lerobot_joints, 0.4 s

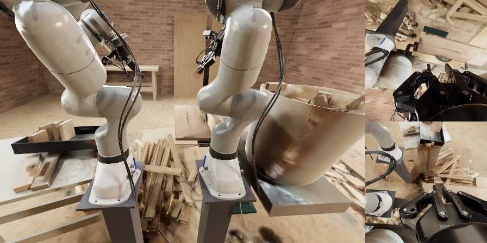R joints -19 -33 3 -137 36 90 64, 353 -169 400, -3 60 -80, 100 8 3, 16. L joints -2 -38 12 -147 -32 105 95, 354 151 365, 5 -62 -78, 97 21 -10, 40. Camera -531 2 533, 89 -8 -45, -8 -100 3
{"right_j1.pos": -19.5, "right_j2.pos": -33.1, "right_j3.pos": 3.0, "right_j4.pos": -137.4, "right_j5.pos": 36.3, "right_j6.pos": 89.8, "right_j7.pos": 63.9, "right_grip.pos": 19, "left_j1.pos": -1.5, "left_j2.pos": -37.6, "left_j3.pos": 12.5, "left_j4.pos": -147.3, "left_j5.pos": -31.8, "left_j6.pos": 105.2, "left_j7.pos": 95.2, "left_grip.pos": 46}

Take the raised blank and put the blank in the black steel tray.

{"right_j1.pos": -13.4, "right_j2.pos": -34.1, "right_j3.pos": 11.3, "right_j4.pos": -144.3, "right_j5.pos": 50.7, "right_j6.pos": 99.9, "right_j7.pos": 71.4, "right_grip.pos": 0, "left_j1.pos": -11.5, "left_j2.pos": -34.9, "left_j3.pos": 9.9, "left_j4.pos": -143.8, "left_j5.pos": -40.9, "left_j6.pos": 107.2, "left_j7.pos": 100.0, "left_grip.pos": 46}
